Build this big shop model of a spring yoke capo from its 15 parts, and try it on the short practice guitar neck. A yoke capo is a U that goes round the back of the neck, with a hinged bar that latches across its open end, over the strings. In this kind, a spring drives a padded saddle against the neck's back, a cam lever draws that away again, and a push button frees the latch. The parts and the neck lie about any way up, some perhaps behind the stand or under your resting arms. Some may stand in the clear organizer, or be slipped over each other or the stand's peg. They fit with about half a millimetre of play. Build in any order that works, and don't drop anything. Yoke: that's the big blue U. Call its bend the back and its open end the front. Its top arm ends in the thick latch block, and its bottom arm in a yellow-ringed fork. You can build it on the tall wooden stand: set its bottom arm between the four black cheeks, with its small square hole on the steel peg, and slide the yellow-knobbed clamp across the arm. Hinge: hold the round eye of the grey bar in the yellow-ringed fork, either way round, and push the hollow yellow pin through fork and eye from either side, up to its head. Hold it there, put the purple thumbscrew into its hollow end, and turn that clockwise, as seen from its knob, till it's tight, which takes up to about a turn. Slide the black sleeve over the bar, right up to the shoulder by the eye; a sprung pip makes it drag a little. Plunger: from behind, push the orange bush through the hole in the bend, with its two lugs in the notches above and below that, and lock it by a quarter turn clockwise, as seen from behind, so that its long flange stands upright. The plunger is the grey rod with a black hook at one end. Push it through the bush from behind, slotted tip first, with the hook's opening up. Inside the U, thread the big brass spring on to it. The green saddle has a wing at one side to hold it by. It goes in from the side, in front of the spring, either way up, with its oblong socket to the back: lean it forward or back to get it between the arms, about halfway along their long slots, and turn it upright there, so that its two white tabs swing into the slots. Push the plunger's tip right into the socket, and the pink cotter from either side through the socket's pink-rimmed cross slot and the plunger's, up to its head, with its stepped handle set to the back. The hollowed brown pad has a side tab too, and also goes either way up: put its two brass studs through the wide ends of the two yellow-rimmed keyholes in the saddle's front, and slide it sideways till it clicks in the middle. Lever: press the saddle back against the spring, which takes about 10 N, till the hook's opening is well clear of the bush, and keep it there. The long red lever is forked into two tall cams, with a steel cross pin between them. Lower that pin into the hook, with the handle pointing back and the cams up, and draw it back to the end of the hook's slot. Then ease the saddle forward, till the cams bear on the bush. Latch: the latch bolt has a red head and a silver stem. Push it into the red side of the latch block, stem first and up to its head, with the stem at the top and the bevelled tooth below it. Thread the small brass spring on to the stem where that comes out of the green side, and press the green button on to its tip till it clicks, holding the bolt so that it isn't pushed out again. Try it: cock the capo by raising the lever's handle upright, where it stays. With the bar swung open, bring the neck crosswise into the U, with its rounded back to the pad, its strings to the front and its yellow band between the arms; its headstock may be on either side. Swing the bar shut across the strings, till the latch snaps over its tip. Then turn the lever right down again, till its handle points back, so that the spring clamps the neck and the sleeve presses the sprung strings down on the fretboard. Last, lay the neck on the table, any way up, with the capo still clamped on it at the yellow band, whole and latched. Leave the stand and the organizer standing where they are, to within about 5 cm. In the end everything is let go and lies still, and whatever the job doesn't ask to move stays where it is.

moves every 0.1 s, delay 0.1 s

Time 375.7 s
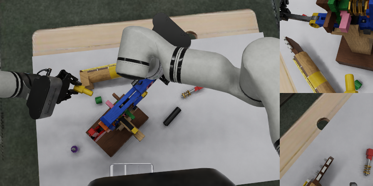C579 R519712306521596519572498431010e550615278 L462715297549585517460539417020e406623237

R498501498 L528491518505509494490
R498500498 L530493515505509494490
R498500498 L533493515506510493490
R498501498 L530494512504508494490
R498501498 L531496510504508494490
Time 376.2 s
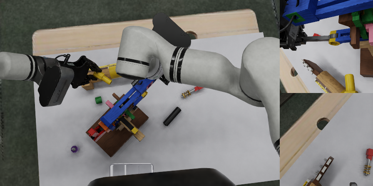C579 R519712306521596519572498431010e550615278 L476711305561578515451552430020e415627245

R498500499 L533498510506510493490
R498500499 L530498507505508494490
R498501498 L525502501503506495490
R498501498 L521505496503505496490
R498501498 L518506494502504497490
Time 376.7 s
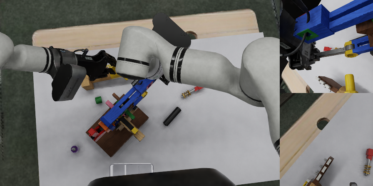C579 R519712306521596519572498431009e550615278 L489711308570571513447562442020e425631250

R498500498 L510503497501502498490
R498500499 L506503495
R498501498 L505502493
R498501498 L503504492
R498500499 L501504494e500507493
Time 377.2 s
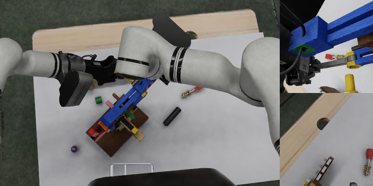C579 R519712306521596519572498431009e550615278 L493713306572568512448565444020e426633249

R498501499 L501504495e501507493
R498501498 L503504493
R498500498 L503503493
R498500498 L502503495500501500490
R498500498 L500503497
